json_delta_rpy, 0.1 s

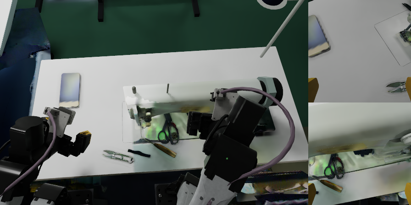R 174 -282 286, 59 -10 -80, -17 -98 0, 93. L 208 138 196, 65 -30 -70, -44 -90 -2, 93. Camera -29 -103 885, 41 -3 -91, -7 -100 0

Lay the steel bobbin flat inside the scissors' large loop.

{"right": {"grip": 1.00}, "left": {"position": {"x": -0.5, "y": -1.6, "z": 0.6}, "rotation": {"roll": 0.0, "pitch": -0.1, "yaw": -0.5}, "grip": 1.00}}
